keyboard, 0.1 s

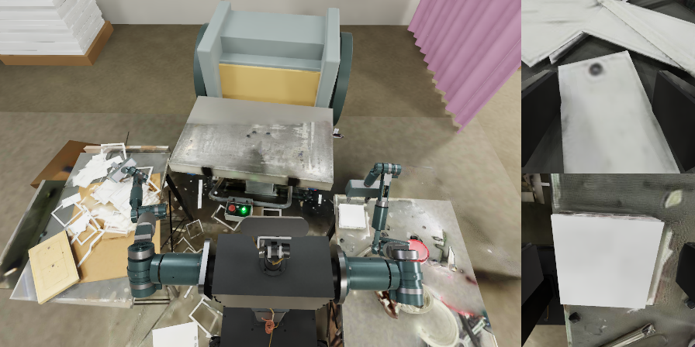R 459 1192 608, -1 100 0, 100 1 -4, 80. L -854 1298 865, -68 61 42, 52 0 85, 55. Camera 1320, -1 84 54, 100 1 0

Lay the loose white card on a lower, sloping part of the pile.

L> d1 r2 x7
